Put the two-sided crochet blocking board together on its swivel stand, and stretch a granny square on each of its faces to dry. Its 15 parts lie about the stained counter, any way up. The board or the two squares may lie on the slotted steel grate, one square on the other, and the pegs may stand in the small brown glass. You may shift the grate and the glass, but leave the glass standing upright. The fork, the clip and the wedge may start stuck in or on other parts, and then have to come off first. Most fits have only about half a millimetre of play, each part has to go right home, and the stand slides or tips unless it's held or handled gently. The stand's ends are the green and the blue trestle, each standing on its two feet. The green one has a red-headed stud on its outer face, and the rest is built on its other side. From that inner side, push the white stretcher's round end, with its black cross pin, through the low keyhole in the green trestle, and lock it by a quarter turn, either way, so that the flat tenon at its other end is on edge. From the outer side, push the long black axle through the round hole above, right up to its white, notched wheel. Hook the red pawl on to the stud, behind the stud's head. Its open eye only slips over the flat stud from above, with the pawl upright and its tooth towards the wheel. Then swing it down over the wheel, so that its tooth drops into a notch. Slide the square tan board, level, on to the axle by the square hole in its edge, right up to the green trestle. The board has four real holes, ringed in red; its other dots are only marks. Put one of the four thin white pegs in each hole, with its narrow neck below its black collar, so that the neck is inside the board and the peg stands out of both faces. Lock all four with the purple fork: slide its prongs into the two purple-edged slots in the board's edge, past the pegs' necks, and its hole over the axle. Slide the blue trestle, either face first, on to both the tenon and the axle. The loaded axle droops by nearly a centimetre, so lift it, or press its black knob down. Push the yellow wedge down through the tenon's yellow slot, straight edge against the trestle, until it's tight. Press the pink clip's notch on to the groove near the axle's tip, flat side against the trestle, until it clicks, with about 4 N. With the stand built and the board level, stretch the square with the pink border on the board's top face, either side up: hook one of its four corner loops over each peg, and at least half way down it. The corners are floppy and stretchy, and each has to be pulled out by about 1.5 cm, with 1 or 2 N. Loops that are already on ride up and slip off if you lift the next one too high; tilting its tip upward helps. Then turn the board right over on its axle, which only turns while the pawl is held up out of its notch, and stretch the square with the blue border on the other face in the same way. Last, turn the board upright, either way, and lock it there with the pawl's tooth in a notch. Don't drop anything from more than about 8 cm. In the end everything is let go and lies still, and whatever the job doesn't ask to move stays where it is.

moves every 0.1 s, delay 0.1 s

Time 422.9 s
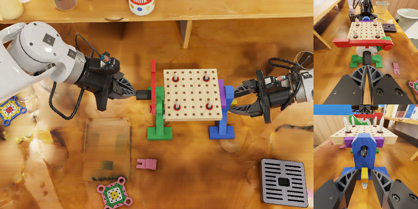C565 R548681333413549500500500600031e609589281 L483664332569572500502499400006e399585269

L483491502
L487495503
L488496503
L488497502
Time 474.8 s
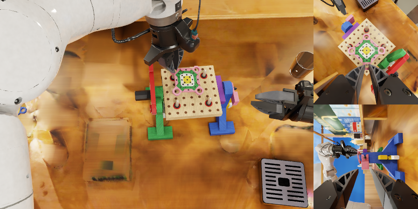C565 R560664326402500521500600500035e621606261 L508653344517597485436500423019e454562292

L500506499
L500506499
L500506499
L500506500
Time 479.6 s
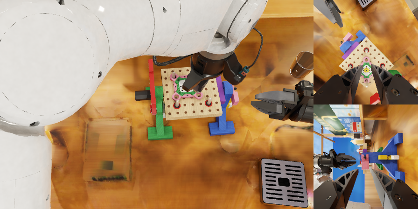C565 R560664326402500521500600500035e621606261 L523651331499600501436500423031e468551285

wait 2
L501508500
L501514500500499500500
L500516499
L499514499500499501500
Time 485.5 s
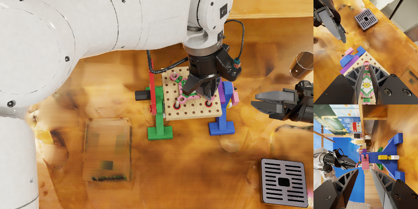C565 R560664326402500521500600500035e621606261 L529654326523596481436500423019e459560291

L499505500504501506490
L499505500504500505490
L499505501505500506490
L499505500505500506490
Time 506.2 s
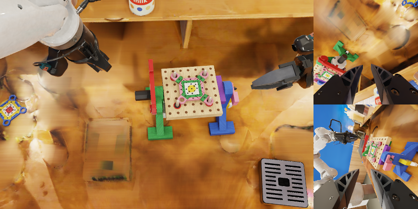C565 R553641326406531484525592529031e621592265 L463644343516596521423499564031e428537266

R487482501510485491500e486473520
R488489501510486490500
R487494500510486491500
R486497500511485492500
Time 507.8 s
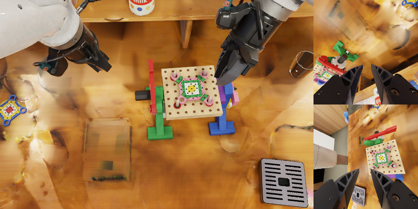C565 R532635326460583462502542591031e594562285 L463644343516596521423499564031e428537266

R485499500511484495500e478481502
R485499499511484495500e477480500
R487502499510484494500
R488505499510484495500
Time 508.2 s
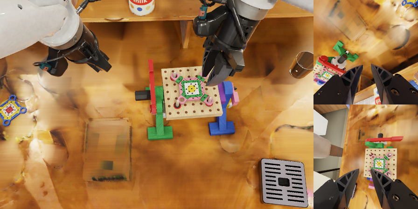C565 R526635327474591468483528594031e586556286 L463644343516596521423499564031e428537266

R487507500510484496500
R488508499510484496500
R492505499506490498500
R494506499505490498500e488491498
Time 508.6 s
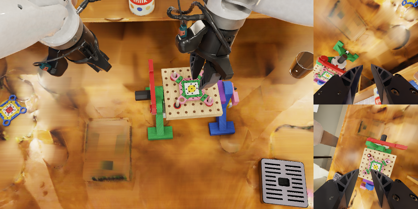C565 R522638327486596477465517592031e580553286 L463644343516596521423499564031e428537266

R494509501506488498500e487491498
R494509498505489497500
R496509499505491498500
R495508500506491498500
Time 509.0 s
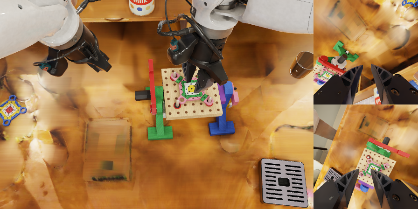C565 R519641327491598483452511587031e576551286 L463644343516596521423499564031e428537266

R495508499505491498500
R495506499504492499500
R496506499504492499500
R496505500504493499500
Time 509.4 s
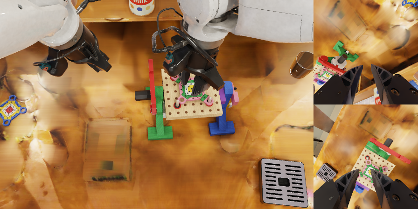C565 R517644327495599489442506581031e575550286 L463644343516596521423499564031e428537266

R496505499503494499500
R496504500503494499500
R496504499503494499500
R496504499502495499500
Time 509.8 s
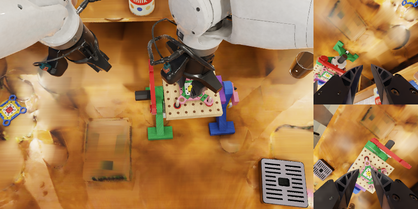C565 R516647327497600493435504576031e573550286 L463644343516596521423499564031e428537266

R498502499502496499500
R498503500502496499500
R497503500502496499500
R497504500502496499500
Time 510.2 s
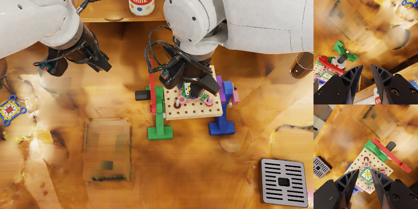C565 R515648327499600496431502573031e572549286 L463644343516596521423499564031e428537266

R497505499502495500500
R497505499503495500500
R497505499503495499500
R497504499502495499500
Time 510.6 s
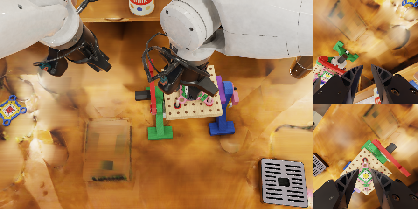C565 R514650327500600499427500568031e571549286 L463644343516596521423499564031e428537266

R498503499502496499500
hold
hold
hold
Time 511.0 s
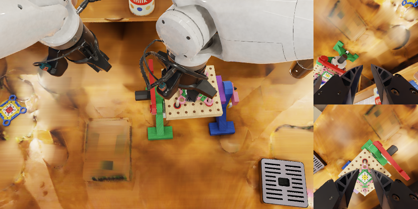C565 R513651327501600501424500565031e570549286 L463644343516596521423499564031e428537266

hold
R500504500
R500508500
R501510499
R501509499
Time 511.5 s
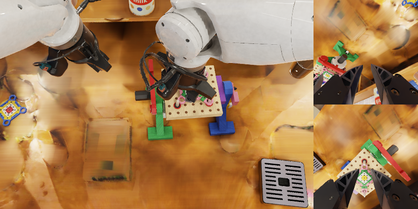C565 R513652327501600502424499565031e570550287 L463644343516596521423499564031e428537266

R500508499
R500508499
R501507499
R501507499
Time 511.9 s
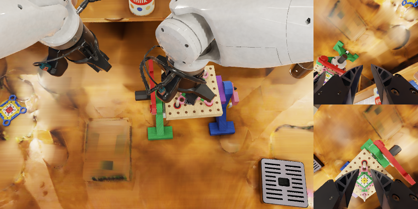C565 R513655327501600502424499565031e569551288 L463644343516596521423499564031e428537266

R500506499
R500506498
R500506499
R501506499
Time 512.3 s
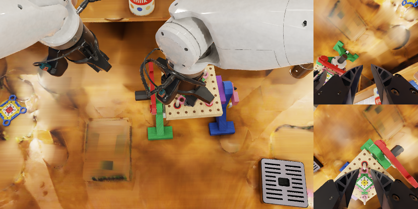C565 R513657327501600502424499565031e569552288 L463644343516596521423499564031e428537266

R501504499
R500504499
R500505499
R501506500
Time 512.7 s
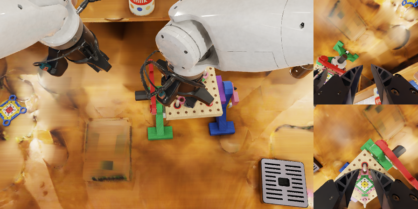C565 R513658327501600502424499565031e569552289 L463644343516596521423499564031e428537266

R501506500
R500506500
R500504500
R500502500
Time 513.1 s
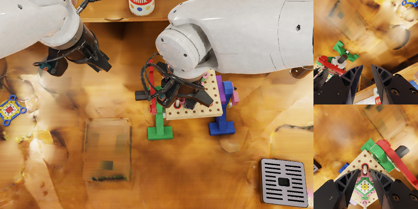C565 R513660327501600502424499565031e569553289 L463644343516596521423499564031e428537266

hold
hold
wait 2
R500501500500500500469
R500501500500500500469
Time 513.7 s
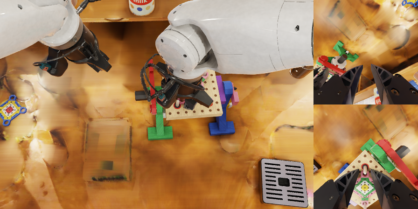C565 R513661327501600502424499565025e569553290 L463644343516596521423499564031e428537266

R501500500500500500481
R501500500500500500481
R501500500500500500481
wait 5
R500496501495500504490
R500492501490500508490
R500491502488501510490
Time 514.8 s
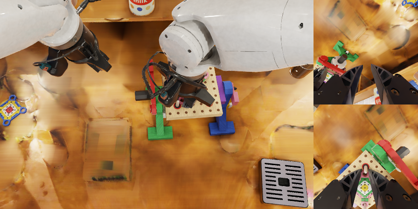C565 R514660326497600497423500564019e570554290 L463644343516596521423499564031e428537266

R499491502488501510490
R499491502488501510490
R499490502488501510490
R499490502488501510490
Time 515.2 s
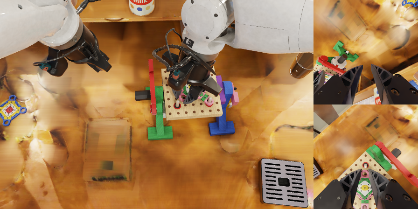C565 R514656327484596479423501564019e576559291 L463644343516596521423499564031e428537266

R498491502488501510490
R497495500494501505490
R496498499500501501490
R494498496502500499490
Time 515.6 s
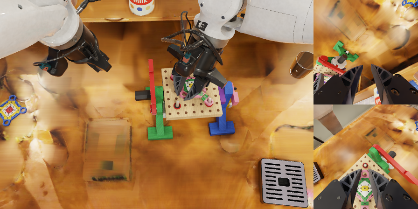C565 R514654327475592469424501565019e579564292 L463644343516596521423499564031e428537266

R496498496
R496498496501499499490
R495499496502500498490
R494499495502500498490
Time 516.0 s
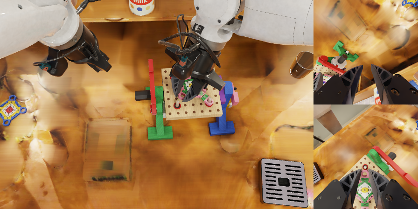C565 R513654326476593471424501565019e578562292 L463644343516596521423499564031e428537266

R496499496
R497499497502499499490
R496499496
R494499495502499498490
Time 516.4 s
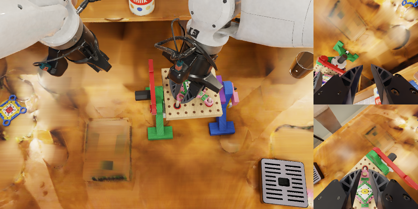C565 R512654325478594474424501565019e578561291 L463644343516596521423499564031e428537266

R495499497e494494498
R497499497
R498499498
R497499498
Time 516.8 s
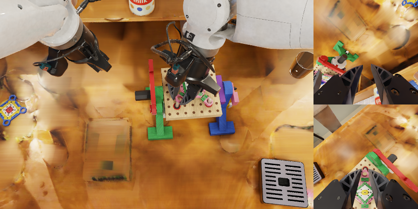C565 R511654324481595475424501565019e576559291 L463644343516596521423499564031e428537266

R497499499
R497499499
R498499499
R498499499
R498499499
R497499499
R497499499
R498499499
R498499499
R498499499
R498499499
R498499499
R498499499
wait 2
R499502500503500498490
R500504500505500496490
R501505499505500496490
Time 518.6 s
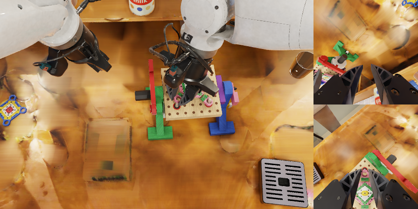C565 R510654324482596477424501565019e576558291 L463644343516596521423499564031e428537266

R501505500505500495490
R502505500505500495490
R501506500505499495490
R502505500504499497490
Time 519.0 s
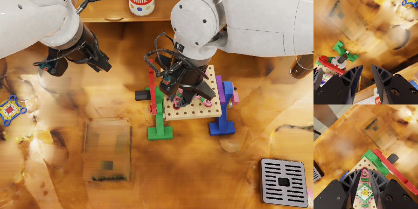C565 R510655324487598484424501565019e573556290 L463644343516596521423499564031e428537266

R502504500504500497490
R502504501504501496490
R502506501505500495490
R502506501505499495490
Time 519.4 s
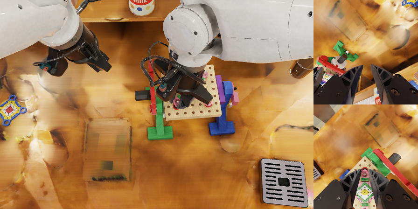C565 R510657324492599490424501565019e571554290 L463644343516596521423499564031e428537266

R502505500504499496490
R502505501504500496490
R502506501505500495490
R502506500505500495490
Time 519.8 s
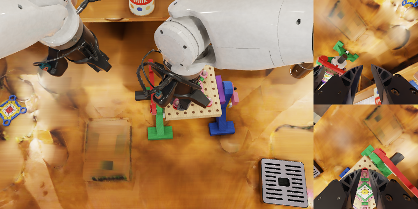C565 R510659324498600496424501565019e568553289 L463644343516596521423499564031e428537266

R502504500503500497490
R502502501
R502501501
R502501501
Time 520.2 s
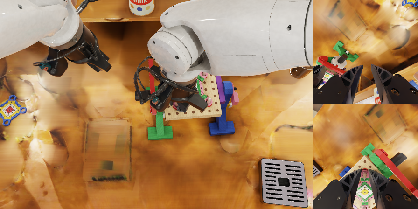C565 R510660324501600499424501565019e566552289 L463644343516596521423499564031e428537266

R502501501
R502501501
R502501501
R502501501
hold
hold
R501500501500500500514
R501500501500500500512
R501500501500500500510
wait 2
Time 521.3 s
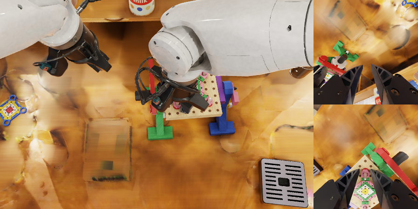C565 R511660324501600500424501565030e566552289 L463644343516596521423499564031e428537266

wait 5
R499487500
R499475500
R503475507501500501540
R507483511501500501540
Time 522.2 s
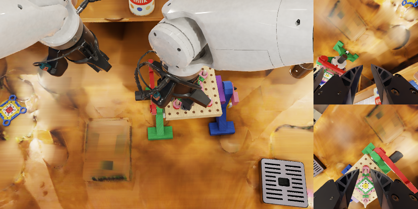C565 R511654324501600499424502565036e567550288 L463644343516596521423499564031e428537266

R509492512501501500529
R508498510500501499510
R507500508
R506501507
